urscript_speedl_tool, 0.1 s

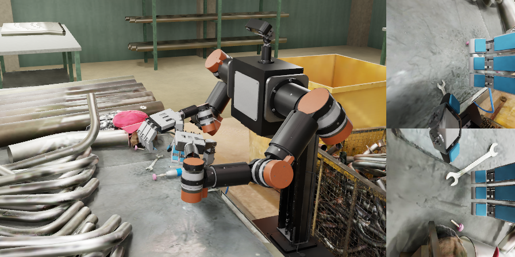R -143 773 1847, -9 98 16, 99 8 9, 39, tips -100 -62 138, -101 -114 137, -75 -131 134, -49 -147 131. L 2 714 1529, -17 98 5, -55 -13 82, 32, tips -101 67 135, -97 111 133, -69 125 130, -41 137 124. Camera 823, 0 34 94, 100 0 0

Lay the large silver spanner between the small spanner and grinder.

speedl(in_tool([0.002, 0.001, -0.005, 0.00, 0.00, 0.00]), a=5) # right
rq_move(183) # right
set_thumb([0.000, 0.000, 0.000]) # right
set_index([0.000, 0.000, 0.000]) # right
set_middle([0.000, 0.000, 0.000]) # right
set_ring([0.000, 0.000, 0.000]) # right
speedl(in_tool([0.000, 0.000, 0.000, 0.00, 0.00, 0.00]), a=5) # left
rq_move(193) # left
set_thumb([0.000, 0.000, 0.000]) # left
set_index([0.000, 0.000, 0.000]) # left
set_middle([0.000, 0.000, 0.000]) # left
set_ring([0.000, 0.000, 0.000]) # left
